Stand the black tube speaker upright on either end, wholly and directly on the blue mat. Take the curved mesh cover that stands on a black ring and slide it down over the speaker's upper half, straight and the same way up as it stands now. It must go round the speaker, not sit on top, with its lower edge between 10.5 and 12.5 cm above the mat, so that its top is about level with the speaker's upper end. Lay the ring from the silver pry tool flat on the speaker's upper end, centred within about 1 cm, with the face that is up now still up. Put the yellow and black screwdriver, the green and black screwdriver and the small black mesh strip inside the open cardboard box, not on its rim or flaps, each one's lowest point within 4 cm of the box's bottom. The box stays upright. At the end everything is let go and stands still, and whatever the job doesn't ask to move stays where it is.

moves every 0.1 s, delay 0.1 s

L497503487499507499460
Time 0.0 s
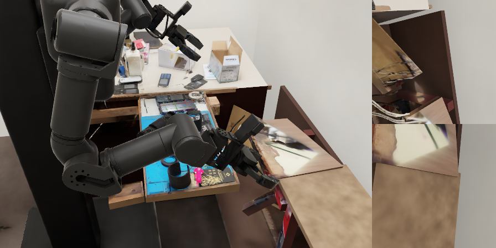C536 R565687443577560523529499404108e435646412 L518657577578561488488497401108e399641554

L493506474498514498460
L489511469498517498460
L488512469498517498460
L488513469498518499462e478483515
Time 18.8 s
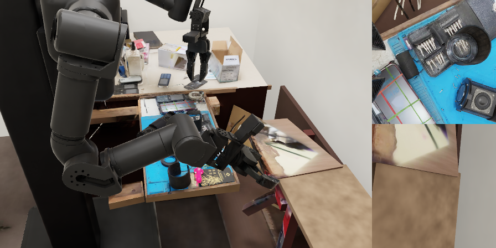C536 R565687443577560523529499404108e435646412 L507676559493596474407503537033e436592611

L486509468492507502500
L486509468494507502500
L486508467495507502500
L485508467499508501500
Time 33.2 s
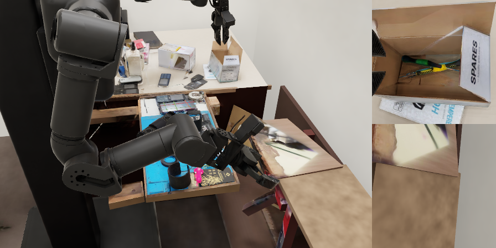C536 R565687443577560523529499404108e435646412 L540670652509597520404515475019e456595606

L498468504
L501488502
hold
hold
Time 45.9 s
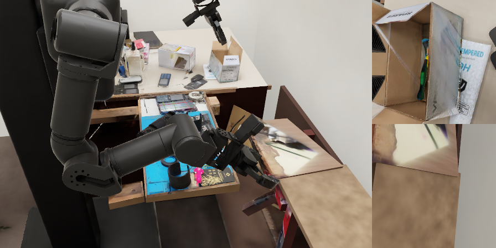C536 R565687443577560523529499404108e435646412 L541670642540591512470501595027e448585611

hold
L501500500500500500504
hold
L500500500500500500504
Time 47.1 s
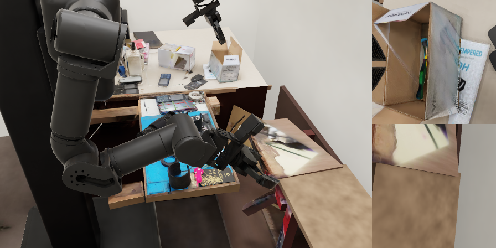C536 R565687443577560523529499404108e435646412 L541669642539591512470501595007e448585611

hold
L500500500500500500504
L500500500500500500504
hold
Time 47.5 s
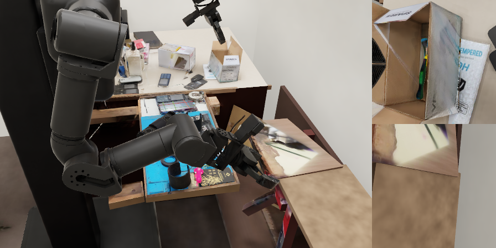C536 R565687443577560523529499404108e435646412 L541669642539591512470501595001e448585610

L500500500500500500504
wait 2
L500499502498493500540
L500497505496487500540
L501496507495484500540
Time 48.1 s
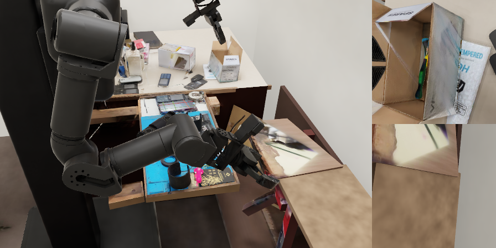C536 R565687443577560523529499404108e435646412 L541669643538591513462503592026e449586610

L501496507495482500534
L500496506495481500522
L500495507495481500513
L500496508495482501500
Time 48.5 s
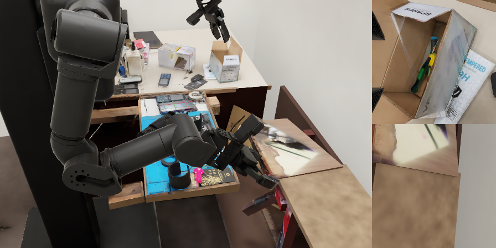C536 R565687443577560523529499404108e435646412 L541667645534593516439509579058e451587609

L501496507495482500500
L502495507495481500500
L500496508495481500500
L501496507495482500500
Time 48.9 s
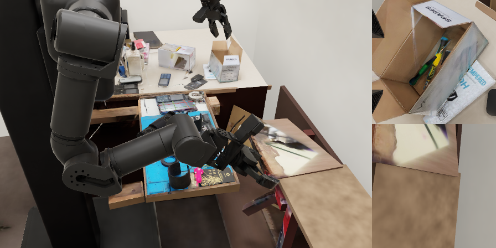C536 R565687443577560523529499404108e435646412 L541665648529594518420514559060e453588608

L500496507495482501500
L501496506495482500500
L501496506495482500500
L500497506495482501500
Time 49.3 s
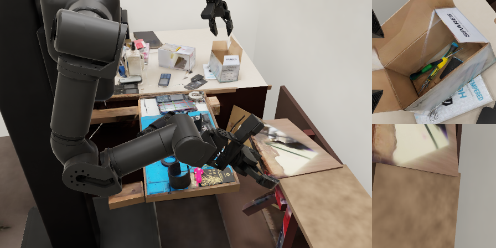C536 R565687443577560523529499404108e435646412 L541664651524596518408516535060e455590607

L501496505495481500500
L501496505495481500500
L501496505495482500500
L502495505495482500500
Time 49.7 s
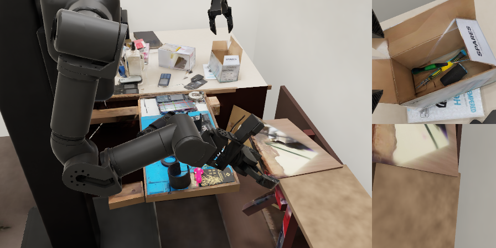C536 R565687443577560523529499404108e435646412 L542662653518597517402517508060e456591607

L501495506495482500500
L501497503497490500500
L501498500499497499500
hold
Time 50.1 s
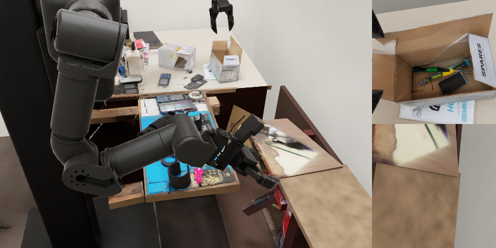C536 R565687443577560523529499404108e435646412 L542661655516598515402517492060e458592606

Le501504498
Le503503498
L501500498
hold
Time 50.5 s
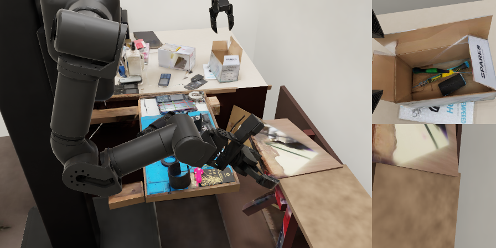C536 R565687443577560523529499404108e435646412 L542661654516598515402517492060e458593606

L499499502
hold
hold
hold
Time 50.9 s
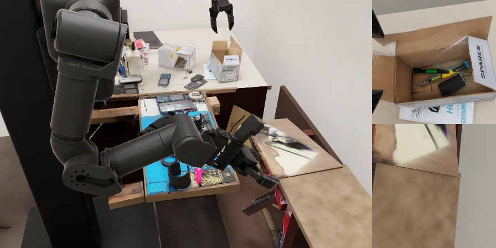C536 R565687443577560523529499404108e435646412 L542661655516597515402518491060e458593606

hold
hold
hold
L494502487498502502528
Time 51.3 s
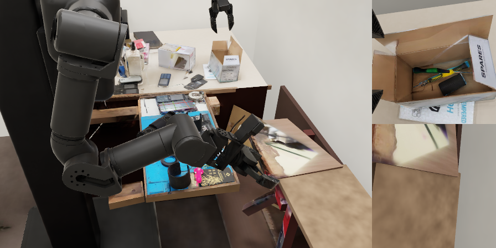C536 R565687443577560523529499404108e435646412 L542661655516597515402518491060e456593606

L488504474496504503528
L485503468496506502522
L483502467497506502508
L482502467497506503500
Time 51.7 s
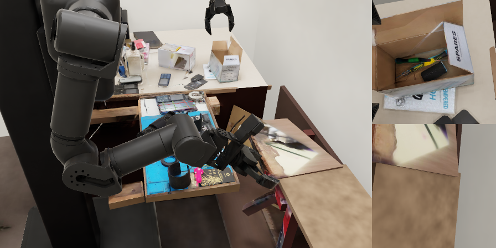C536 R565687443577560523529499404108e435646412 L536662643514599509401514497087e449593608

L483503466496506503500
L483503467496506503500
L482503467496506503500
L483503467496506503500
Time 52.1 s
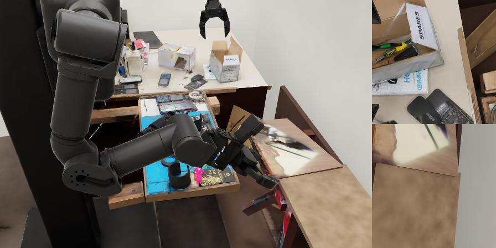C536 R565687443577560523529499404108e435646412 L529663630510599502401510504087e440591611

L483503467496506503500
L484503466496506502500
L483503467496506502500
L482504467496506503500
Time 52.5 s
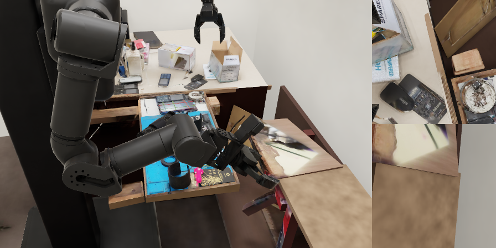C536 R565687443577560523529499404108e435646412 L523664617507600495401507512087e435588612

L483505467496506503500
L483506466496506503500
L482506466496505503500
L482506466496505503500
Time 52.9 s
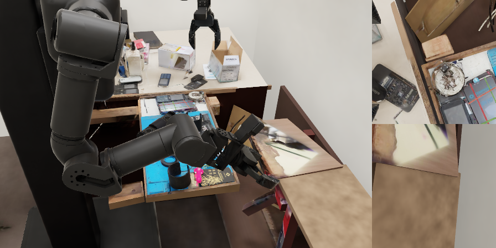C536 R565687443577560523529499404108e435646412 L516665603502599489402504519087e431585613

L482506466495506503500
L482506466495506503500
L482506467496506503500
L483506466496506502500
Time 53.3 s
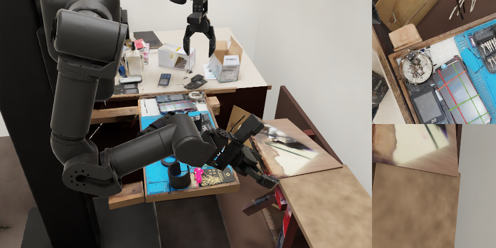C536 R565687443577560523529499404108e435646412 L510667590497598483404502527087e429583613

L483506466496506502500
L482507467496506503500
L482507466495505503500
L482507465495505503500
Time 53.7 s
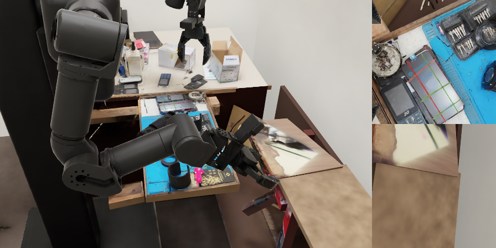C536 R565687443577560523529499404108e435646412 L503670578493597478406501534087e429583613

L482507465495506503500
L482508465495506503500
L482508465495506503500
L482508465496506503500e500517497
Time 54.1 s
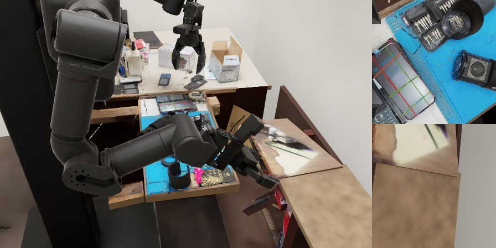C536 R565687443577560523529499404108e435646412 L496673564487595472409500541087e429586613

L483508466496505503500e500519496
L483508464495505503500
L483508466495506502500
L482509465495506502500
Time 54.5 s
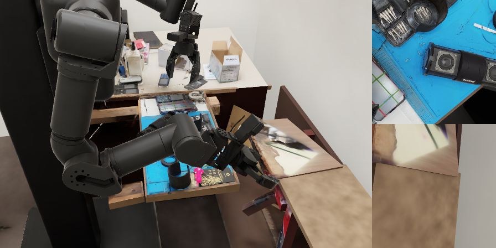C536 R565687443577560523529499404108e435646412 L490676551482593468412499548087e429593611

L482509466495505503500
L482509465495505503500
L482509466496506503500
L483508468496506503500
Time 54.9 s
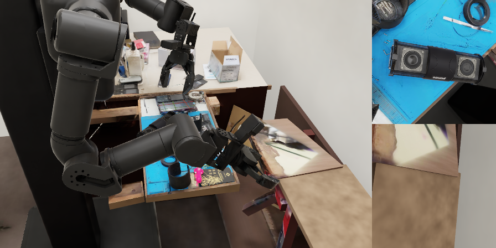C536 R565687443577560523529499404108e435646412 L484680539476590465416499555087e431600609

L486507472496504502500
L489506478497503502500
L493503487498502501500
L494502489498502501500
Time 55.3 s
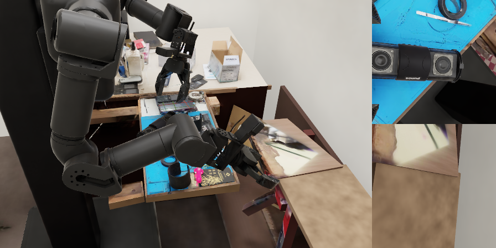C536 R565687443577560523529499404108e435646412 L479682530472588462419499559087e432606607

L494502489
L493503488498502501500
L494502490
L496502492
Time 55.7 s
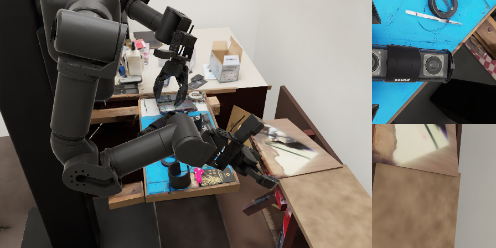C536 R565687443577560523529499404108e435646412 L478683527471587461420500560087e432608605

L496502493499501501500
L496501493
L496501494499501501500
L496502494
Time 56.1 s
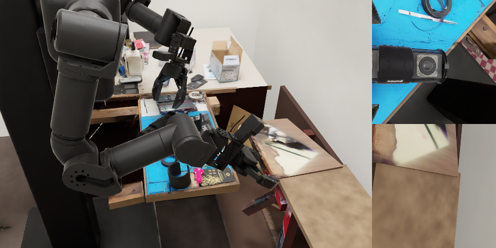C536 R565687443577560523529499404108e435646412 L477683525469587461421500561087e432609605

L498501496
L498500498
hold
Le498504498
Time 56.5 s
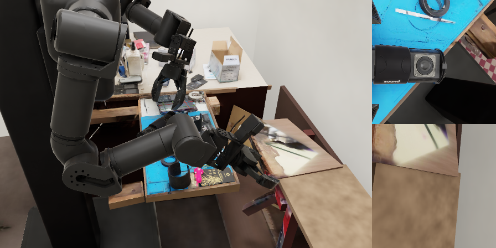C536 R565687443577560523529499404108e435646412 L476684524469587461421500561087e432610604

Le498504498
L500499497
hold
hold
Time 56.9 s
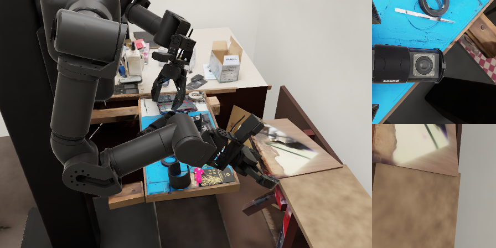C536 R565687443577560523529499404108e435646412 L476684524469587461421500561087e432611604

hold
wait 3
L498509498
L496518495
L493525493
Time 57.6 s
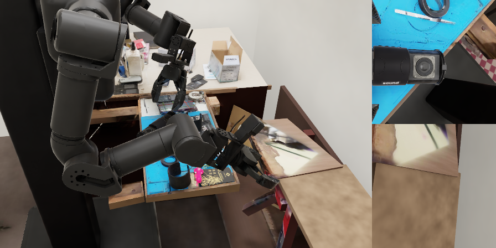C536 R565687443577560523529499404108e435646412 L476687523470587461421500561087e432613603

L492528493
L492529493
L492528493
L493523495500501501500
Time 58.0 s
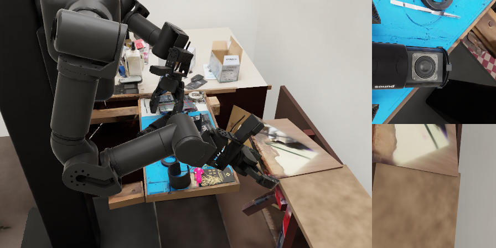C536 R565687443577560523529499404108e435646412 L474697520470587461421500561087e431617600

L494519496
L496515497
L496513497
L497509498
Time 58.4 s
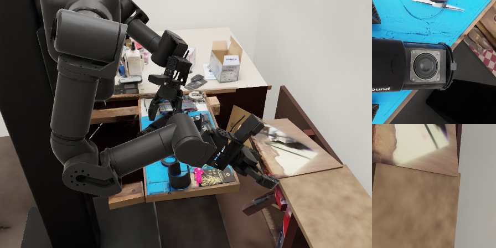C536 R565687443577560523529499404108e435646412 L472703518469587461421500562087e431620598

L497506499
L499503500500500500460
L499502500500500500460
L499501500500500500460
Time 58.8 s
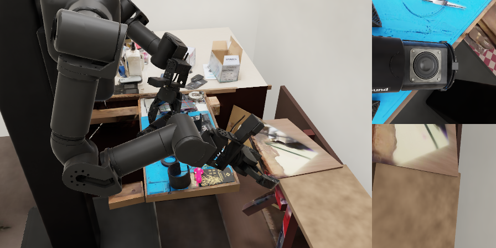C536 R565687443577560523529499404108e435646412 L472705518469587461421499562064e431621597

L499501500499500500460
L499501500499500500460
L499501500500500500460
L500491500
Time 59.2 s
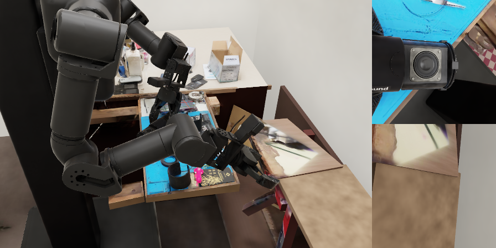C536 R565687443577560523529499404108e435646412 L472705518469587461422500562065e431620598

L500481500
L500469499
L501463499
L502475499
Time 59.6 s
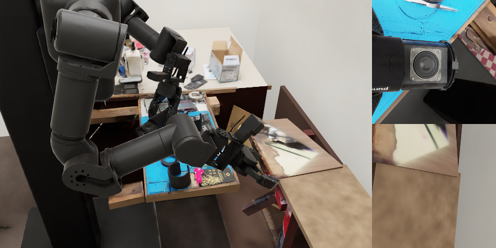C536 R565687443577560523529499404108e435646412 L471695518468586461421499562065e431618599

L502490500
L501498501
L501498500
L501497500
L501498500
Le497502498
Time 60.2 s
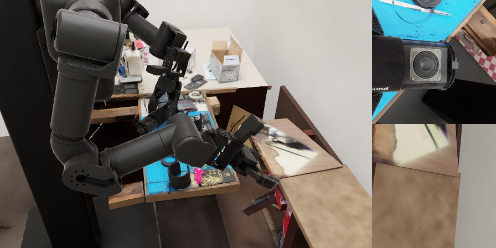C536 R565687443577560523529499404108e435646412 L471693518469587461421500562065e430616600

hold
hold
hold
hold
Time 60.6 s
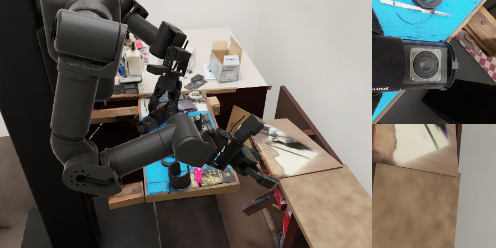C536 R565687443577560523529499404108e435646412 L472693518469587461422500562065e430616601

L501493497497503494490
L503487495495507488490
L502483496494509485490
L502483496494509485490
L501483497494509485490
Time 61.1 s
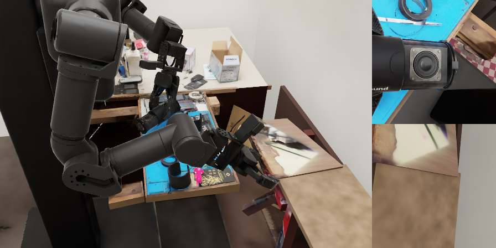C536 R565687443577560523529499404108e435646412 L473687516481588456431520569065e428610604

L502483496494508485490
L502484496494508485490
L502484494494509485490
L502489495497508484490
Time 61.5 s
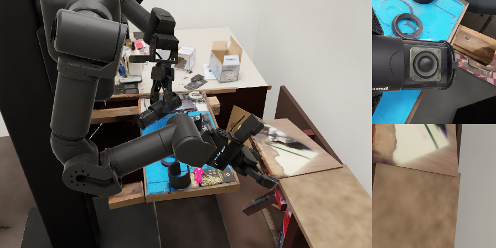C536 R565687443577560523529499404108e435646412 L474680513495586449446540574065e425602608

L502492496500507483490
L500494496502506483490
L500494495502505482490
L499494494502505483490
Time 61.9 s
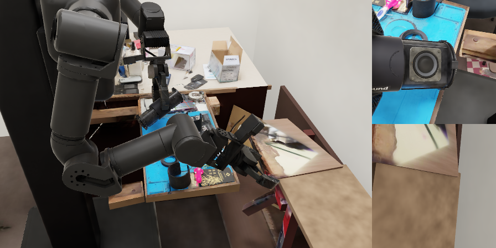C536 R565687443577560523529499404108e435646412 L477678512514586451465551579065e423595610

L497495494502506484490
L499495494502506483490
L499496494502506483490
L498497493502505484490
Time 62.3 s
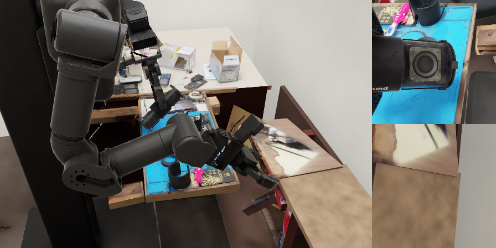C536 R565687443577560523529499404108e435646412 L478676511531582452486554583065e421591611

L498498493502505484490
L498498493502505484490
L499499494502506484490
L499500494504506485490
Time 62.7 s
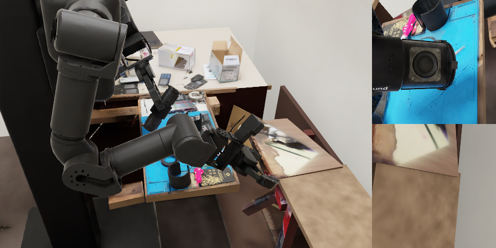C536 R565687443577560523529499404108e435646412 L478675508547574452507551586065e418592611

L500502496507505485490
L501502495508505485490
L501504495508506486490
L500505495509506486490
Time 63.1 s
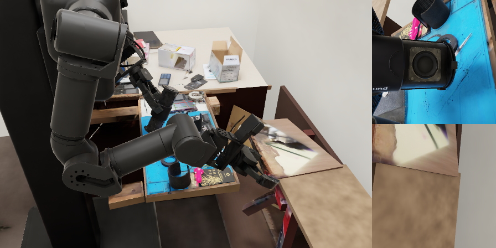C536 R565687443577560523529499404108e435646412 L479676507559568456525537589065e414597609

L501505496509506485490
L500505495508506485490
L500506496508506485490
L500507497508505486490
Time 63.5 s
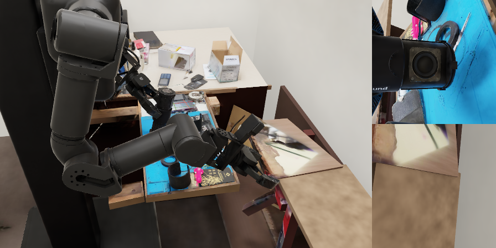C536 R565687443577560523529499404108e435646412 L480678505569559458539518590065e411602606

L500507497509505486490e487513490
L500512497507504488490e487514489
L501516497505503491490
L501517499503502495490
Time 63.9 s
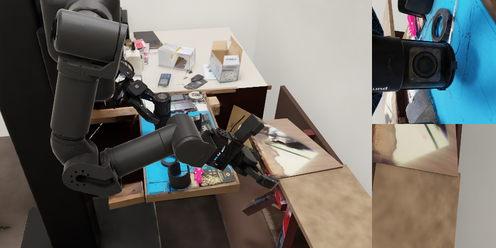C536 R565687443577560523529499404108e435646412 L480683504576551459547501588065e407608602

L501515499
L502511500
L502508499
L502503499
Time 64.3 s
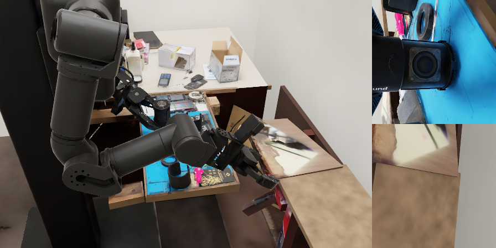C536 R565687443577560523529499404108e435646412 L480688504576551459548500588065e406611600

L501502499
L500502500500500500526
L500502500500500500526
L499502500500500500523
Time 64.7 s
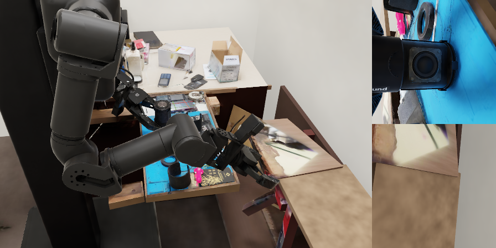C536 R565687443577560523529499404108e435646412 L480688504576550459548500588079e406611599

L499502501500500500511
hold
hold
hold
